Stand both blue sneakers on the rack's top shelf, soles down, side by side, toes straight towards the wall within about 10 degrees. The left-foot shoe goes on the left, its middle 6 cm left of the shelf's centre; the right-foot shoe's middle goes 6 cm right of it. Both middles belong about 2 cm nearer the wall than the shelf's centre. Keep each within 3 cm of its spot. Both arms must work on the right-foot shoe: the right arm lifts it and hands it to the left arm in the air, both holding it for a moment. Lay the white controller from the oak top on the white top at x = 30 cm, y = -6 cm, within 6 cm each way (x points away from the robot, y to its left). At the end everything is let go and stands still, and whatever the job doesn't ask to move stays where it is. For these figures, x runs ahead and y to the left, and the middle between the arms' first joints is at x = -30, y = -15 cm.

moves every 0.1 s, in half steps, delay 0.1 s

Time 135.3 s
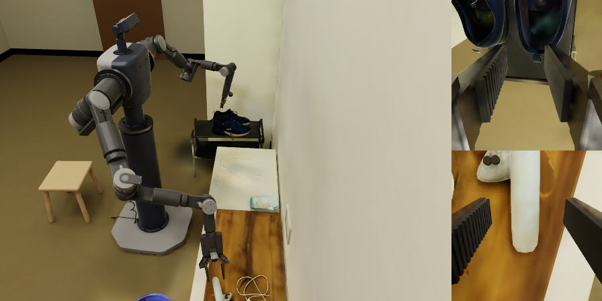C536 R493822458511588454402500478057e410716484 L494792788480594526491525404030e442722805

R503526490
R502526488
R501524490
R501524490
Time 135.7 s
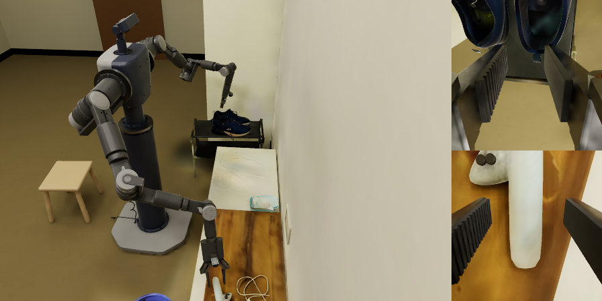C536 R494827455511588454402500478057e411718486 L494792788480594526491525404030e442722805

R503526490
R503522492
R502512498500500500495
R500504500500500500495
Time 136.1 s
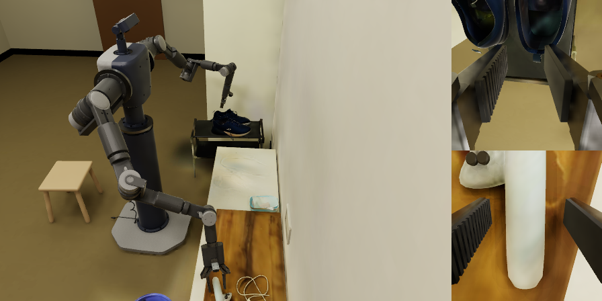C536 R494831453511588454402500478057e412719488 L494792788480594526491525404030e442722805

R500500502500500500495
R500500500500500500490
R500500500500500500490
R500500500500500500490
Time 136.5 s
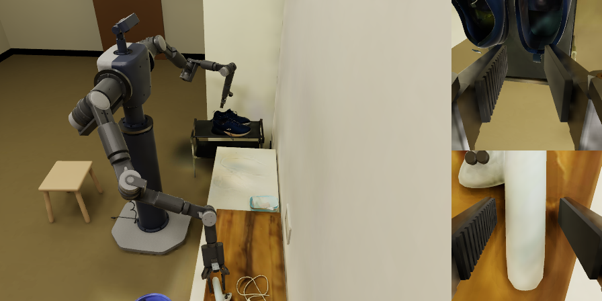C536 R494831453511588454402500478046e412719488 L494792788480594526491525404030e442722805

R500500500500500500490
R500500500500500500490
R500500500500500500490
R500500500500500500490
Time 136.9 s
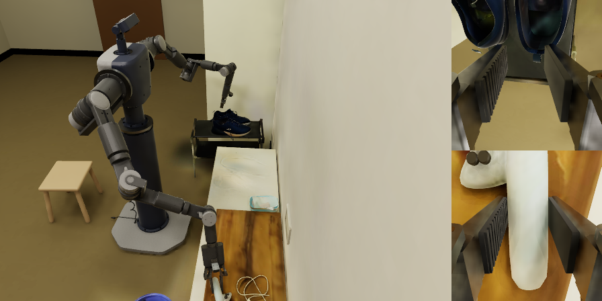C536 R494831453511588454402500478032e412719488 L494792788480594526491525404030e442722805

R500500500500500500495
R500500500500500500495
R500476500500500500495
R500450500500500500505
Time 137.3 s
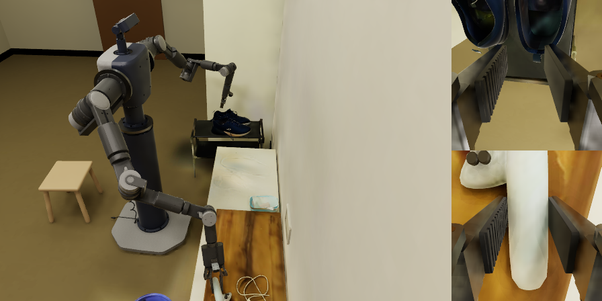C536 R494830455510589455402500478032e412718487 L494792788480594526491525404030e442722805

R503426520502494502500
R506410540502488502500
R509420563503482504500
R509432581505476505500
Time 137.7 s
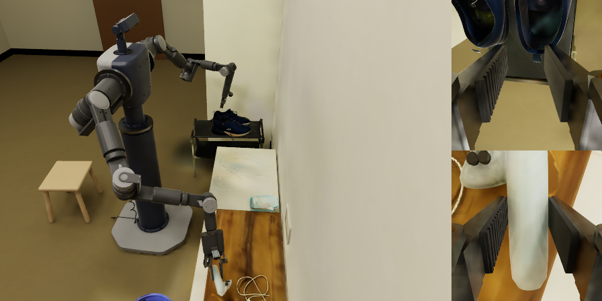C536 R494814463511590457404498471032e410713482 L494792788480594526491525404030e442722805

R511438593505474507500
R511438593505474507500
R513438595505474505500
R513436595505474505500
